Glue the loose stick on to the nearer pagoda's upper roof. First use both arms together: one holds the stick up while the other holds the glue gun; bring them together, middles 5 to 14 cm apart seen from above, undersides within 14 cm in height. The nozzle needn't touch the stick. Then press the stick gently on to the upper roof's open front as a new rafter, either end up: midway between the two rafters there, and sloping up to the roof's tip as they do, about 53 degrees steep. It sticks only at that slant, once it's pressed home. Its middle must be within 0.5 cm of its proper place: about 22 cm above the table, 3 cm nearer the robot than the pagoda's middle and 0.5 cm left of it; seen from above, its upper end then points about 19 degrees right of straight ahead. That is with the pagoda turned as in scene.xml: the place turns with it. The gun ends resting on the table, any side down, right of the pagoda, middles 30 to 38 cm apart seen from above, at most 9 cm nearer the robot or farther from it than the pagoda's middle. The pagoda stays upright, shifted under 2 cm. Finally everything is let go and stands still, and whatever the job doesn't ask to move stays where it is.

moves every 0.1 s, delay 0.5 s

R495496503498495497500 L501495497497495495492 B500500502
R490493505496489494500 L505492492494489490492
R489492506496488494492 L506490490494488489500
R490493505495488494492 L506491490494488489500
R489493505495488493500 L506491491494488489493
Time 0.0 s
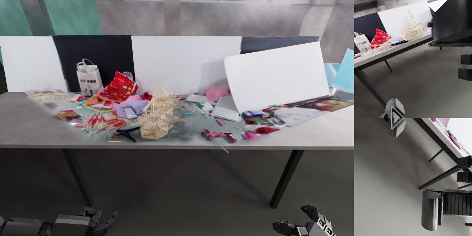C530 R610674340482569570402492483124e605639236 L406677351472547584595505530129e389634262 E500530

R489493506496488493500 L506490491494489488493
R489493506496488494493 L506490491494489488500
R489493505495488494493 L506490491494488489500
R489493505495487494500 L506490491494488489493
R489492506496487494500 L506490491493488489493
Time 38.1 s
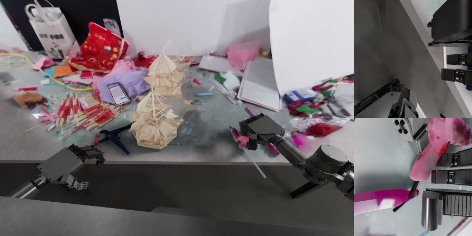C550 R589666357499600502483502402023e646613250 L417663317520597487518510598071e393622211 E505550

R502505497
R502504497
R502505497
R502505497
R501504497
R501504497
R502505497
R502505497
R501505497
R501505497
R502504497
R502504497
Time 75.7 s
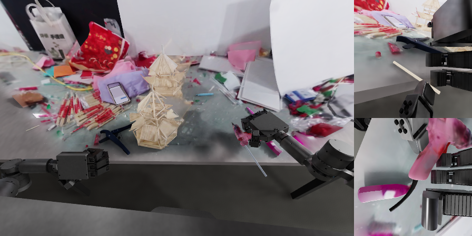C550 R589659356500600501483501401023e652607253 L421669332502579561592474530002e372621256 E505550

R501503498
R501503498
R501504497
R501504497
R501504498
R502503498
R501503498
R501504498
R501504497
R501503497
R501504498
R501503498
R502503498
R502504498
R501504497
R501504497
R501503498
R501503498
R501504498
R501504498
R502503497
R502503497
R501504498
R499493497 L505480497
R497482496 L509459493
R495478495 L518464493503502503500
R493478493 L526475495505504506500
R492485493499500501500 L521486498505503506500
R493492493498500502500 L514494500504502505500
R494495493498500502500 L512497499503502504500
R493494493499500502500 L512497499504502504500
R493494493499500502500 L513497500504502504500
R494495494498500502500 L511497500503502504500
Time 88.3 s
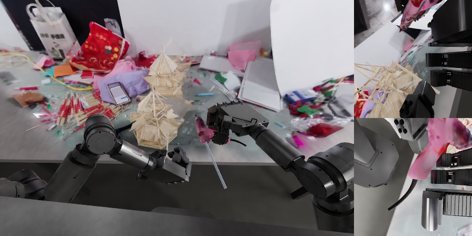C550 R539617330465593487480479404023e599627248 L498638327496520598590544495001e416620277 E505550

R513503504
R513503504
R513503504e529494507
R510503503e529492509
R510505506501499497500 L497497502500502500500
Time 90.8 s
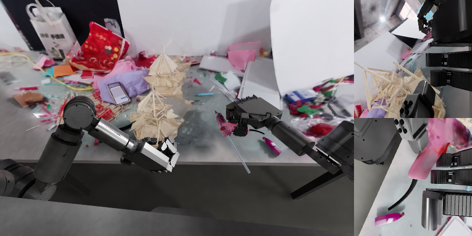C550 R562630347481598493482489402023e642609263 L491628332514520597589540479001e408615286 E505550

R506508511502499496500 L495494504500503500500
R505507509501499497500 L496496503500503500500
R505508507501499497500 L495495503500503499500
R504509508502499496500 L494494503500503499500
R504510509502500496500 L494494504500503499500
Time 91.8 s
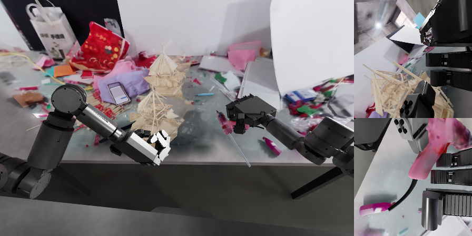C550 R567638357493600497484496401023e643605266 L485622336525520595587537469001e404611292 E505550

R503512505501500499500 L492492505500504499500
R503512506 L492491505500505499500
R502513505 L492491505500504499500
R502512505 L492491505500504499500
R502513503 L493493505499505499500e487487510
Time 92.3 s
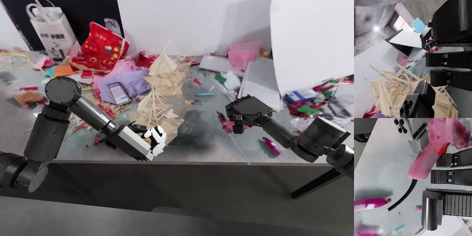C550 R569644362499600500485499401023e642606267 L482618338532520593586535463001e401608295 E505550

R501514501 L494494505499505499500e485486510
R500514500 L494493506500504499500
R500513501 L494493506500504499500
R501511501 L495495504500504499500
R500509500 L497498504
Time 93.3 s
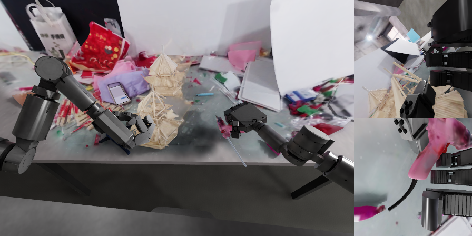C550 R571656365499600500485500401023e637611264 L476611343547519586580532449001e395599302 E505550

R500506500 L499500503
R500505499 L499501502
R501505499 L500501502e494494502
R501504500 Le493494502
L500500502
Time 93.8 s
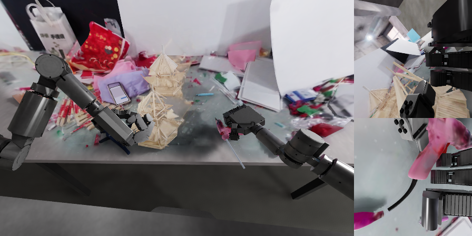C550 R571661365499600501485500401023e634614262 L475611345547519586580532449001e392596304 E505550

L501502502
L501502502
L501502502
L500502502
L500502502
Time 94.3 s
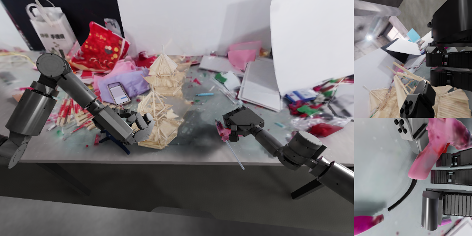C550 R571663365499600500485500401023e633615261 L475611346547519586580532449001e391595304 E505550

L501501502
L501501501
L501502501
L501502502
L501501502
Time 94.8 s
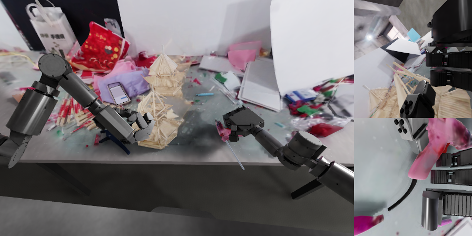C550 R571663365500600500485500401023e633615261 L475612347547519586580532449001e391595305 E505550

L501502501e497496501
L501502501e497496501
L500501502
hold
hold
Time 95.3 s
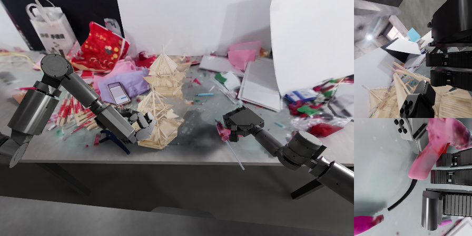C550 R571663365500600500485500401023e633615261 L476613348547519586580532449001e392594305 E505550

hold
hold
hold
R500501500500500499500
R500502500
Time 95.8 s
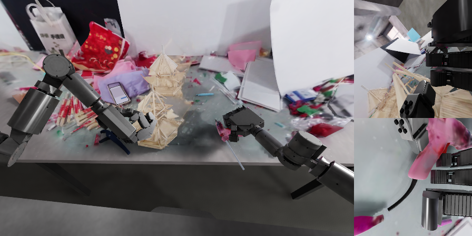C550 R571663365500600500485500401023e633615261 L476613349547519586580532449001e391593305 E505550

R499502500
R500503500
R500502500
R500502500
R500503500
R500503500
R500502500
R500502500
R500502500
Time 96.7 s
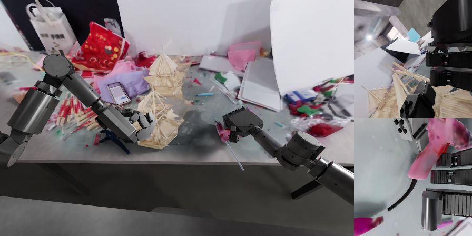C550 R571664365500600501485501401023e633615261 L476613349547519586580532449001e391593305 E505550

R500503500
R500500500
R500500500
hold
hold
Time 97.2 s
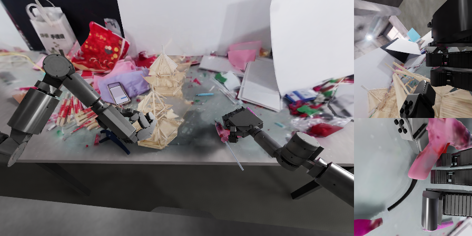C550 R571665365500600501485501401023e632616261 L476613349547519586580532449001e391593305 E505550

R500500500500500500514
R500499500500500500511
R500498500500500500524
R500498500500500500514
R500498500500500500516
R500496500500500500511
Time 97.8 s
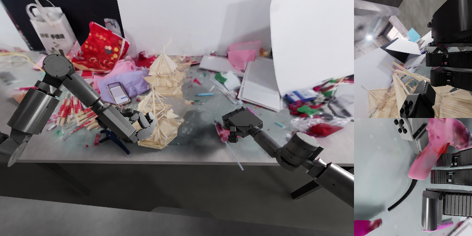C550 R571665365500600501485501401023e632616261 L476613349547519586580532449001e391593305 E505550

R500496500500500500512
R501496500500500500509
R501491500500500500509
R500486501500500500507
R501478499500500500507
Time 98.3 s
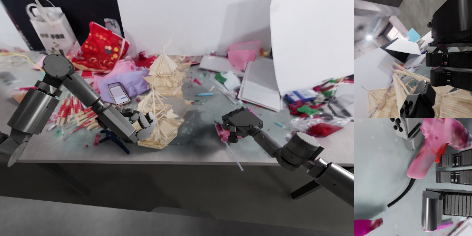C550 R571664365500600500485500401046e633615261 L476613349547519586580532449001e391593305 E505550

R503472498500500500505
R509466493
R513463487
R517461485
R518460483
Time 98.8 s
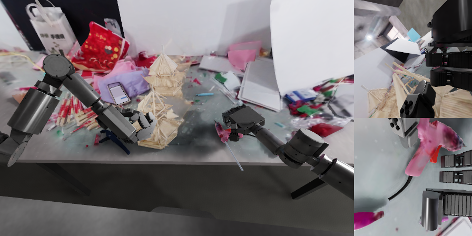C550 R571657364500600500485500401061e637611263 L476613349547519586580532449001e391593305 E505550

R511478490
R503496498
hold
hold
hold
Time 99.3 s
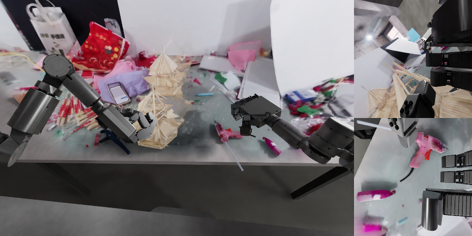C550 R577639359500600500485500401063e648602265 L476613349547519586580532449001e391593305 E505550

L501502503499501499500
L502504505
L501504505499501499500
L501503504
L501502503499501500500
L501502503498501500500
L501502503
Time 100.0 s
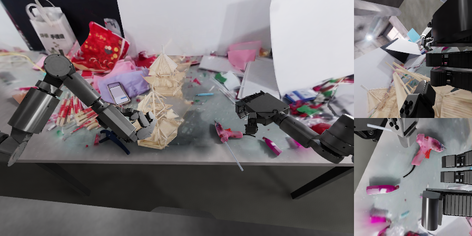C550 R578635357500600501485501401063e652599265 L476614350548519586580531448001e392593305 E505550

L501502503499501499500
L501502503
L501502503
L501501501
L501501501
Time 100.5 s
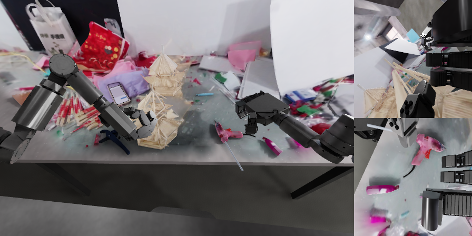C550 R578635357500600501485501401063e652599265 L477615352550521584579529446001e394592307 E505550

L501502502
L500502502
L501501501
L501501501
L501502502
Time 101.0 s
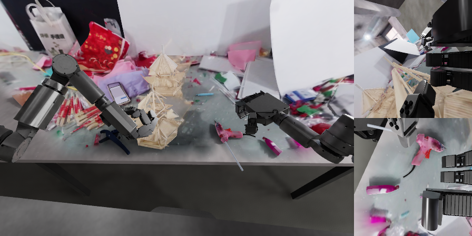C550 R578635357500600501485501401063e652599265 L477616353551521584579528445001e395591307 E505550

L501502502
L501501501
L501501501
L500502502
L500502502
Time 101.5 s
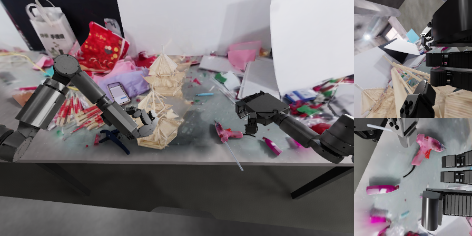C550 R578635357500600501485501401063e652599265 L478617354551521584579528445001e395591307 E505550

hold
hold
hold
hold
hold
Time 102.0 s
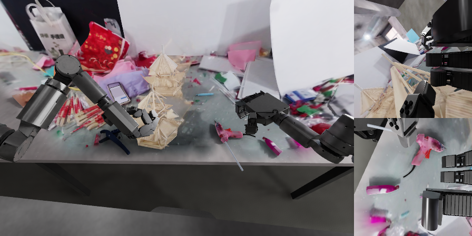C550 R578635357500600501485501401063e652599265 L478618355551521584579528445001e396591308 E505550

L501500501499501500500
L502501501
L502501501
hold
L501501501
L502501501
L502501501
L501502502
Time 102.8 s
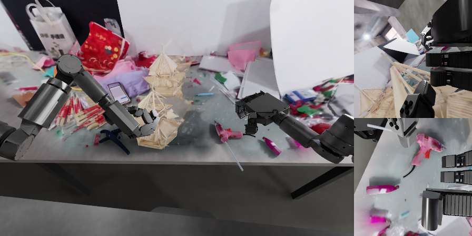C550 R578635357500600501485501401063e652599265 L479618356551522583579527444001e397590308 E505550

L501502502
hold
L501501501
L500502502
hold
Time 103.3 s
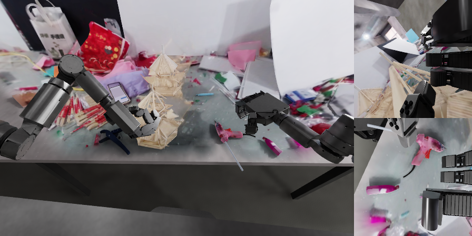C550 R578635357500600501485501401063e652599265 L479618356551522583578527444001e398590308 E505550

hold
hold
hold
hold
L501501500
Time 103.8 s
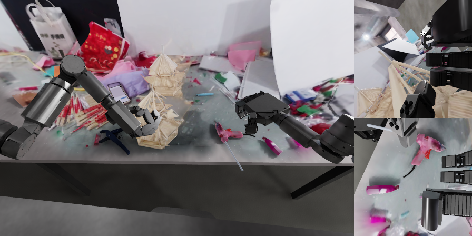C550 R578635357500600501485501401063e652599265 L480619357552522583578527444001e399589309 E505550

L501502500
hold
L500502500
L500503500
L500502500
L499502500
L500503500
L500500500
L500500500
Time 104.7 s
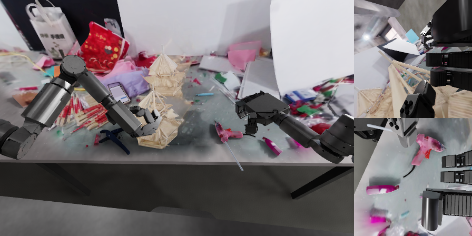C550 R578635357500600501485501401063e652599265 L480619357552521583578527444001e399589309 E505550

hold
L500500499
L499499499
hold
hold
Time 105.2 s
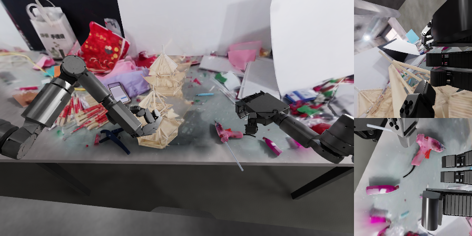C550 R578635357500600501485501401063e652599265 L480619357552521583578527444001e399589309 E505550

L500501500
L500502500
hold
L500501501
L501502501
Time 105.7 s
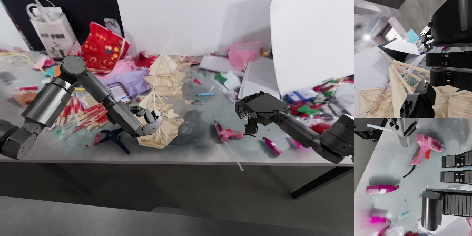C550 R578635357500600501485501401063e652599265 L480619357552521583579527444001e399589309 E505550

L500502500
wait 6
L500500500
L500498500
L500497500500499501500
L500497500
L500499500500498502500
L500501500501496503500
L500502499501497503500
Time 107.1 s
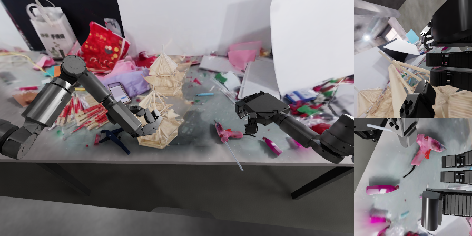C550 R578635357500600501485501401063e652599265 L480619358552521583578527444001e399589309 E505550

L500502499501497503500
L500501500501497502500
L500501500501497502500
hold
hold
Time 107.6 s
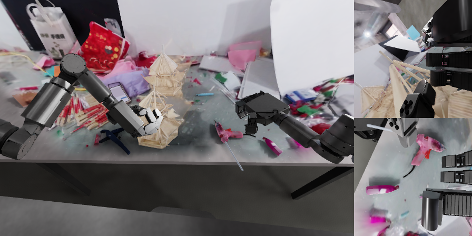C550 R578635357500600501485501401063e652599265 L480619357546524585580531448001e399590308 E505550

hold
hold
L500501500500501499500
L500501499500502498500
L500501499500502498500
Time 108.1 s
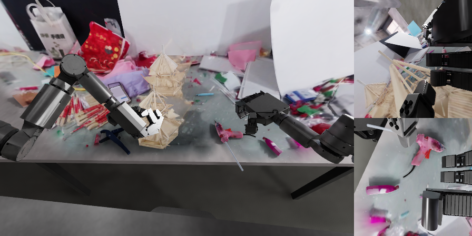C550 R578635357500600501485501401063e652599265 L480619357542524588581534452001e398591308 E505550

L500501500500502498500
L500501500
L500502499
L500502499
L500502500
L500502500
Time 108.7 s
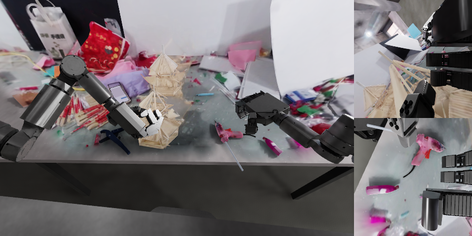C550 R578635357500600501485501401063e652599265 L481619357545521587580532450001e398591308 E505550

hold
hold
hold
hold
hold
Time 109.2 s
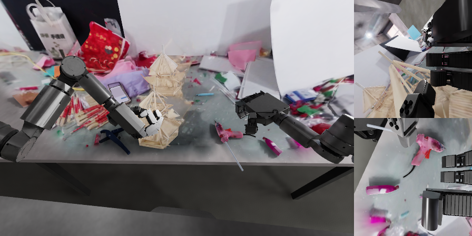C550 R578635357500600501485501401063e652599265 L481619357546521586580531449001e398591308 E505550

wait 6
L499502499
L499502499
L500501499
L499502498
L499502498
L499501498
hold
hold
hold
hold
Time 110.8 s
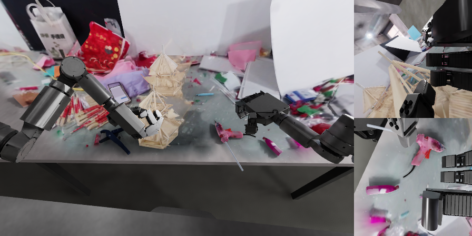C550 R578635357500600501485501401063e652599265 L481619357546520586581531449001e397592307 E505550

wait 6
L500502500499499500507
L500502500499499500507
hold
hold
hold
hold
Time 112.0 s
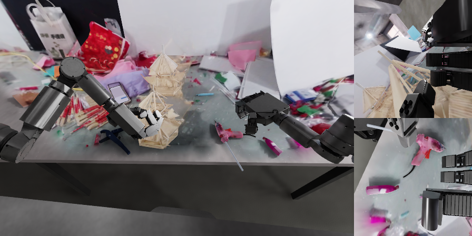C550 R578635357500600501485501401063e652599265 L481619356546521586581531450002e397592307 E505550

L500500499
hold
hold
L499501500
L499501499
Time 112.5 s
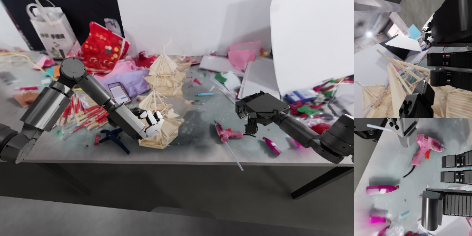C550 R578635357500600501485501401063e652599265 L480620356545522587581531450004e397592307 E505550

hold
hold
hold
hold
hold
L501500500
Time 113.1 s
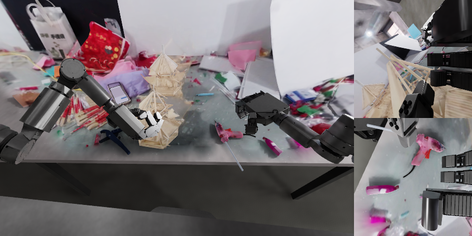C550 R578635357500600501485501401063e652599265 L480621356545522587581531450004e397592307 E505550

L501500499
L500499498
L500499498
L501499499
L501499499
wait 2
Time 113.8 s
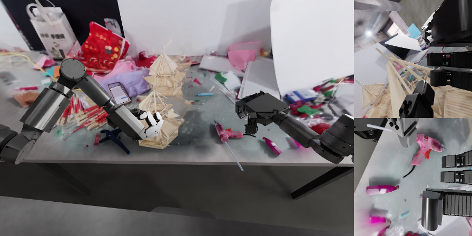C550 R578635357500600501485501401063e652599265 L480621356545522587581531450004e397593307 E505550

hold
hold
L500500499497501500500
L499500499494502500500
L499499499493502500500
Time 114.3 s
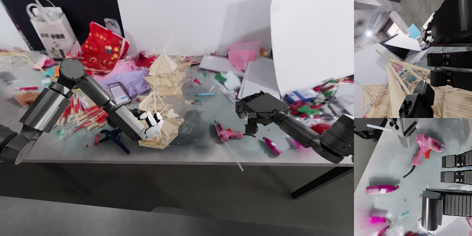C550 R578635357500600501485501401063e652599265 L480620355545522587581531450004e397592307 E505550

L500498499492502499500
L500498499492502499500
L500498499493501500500
L500498499493501500500
L500499499493502499500
L500500500496501499500
L501501501
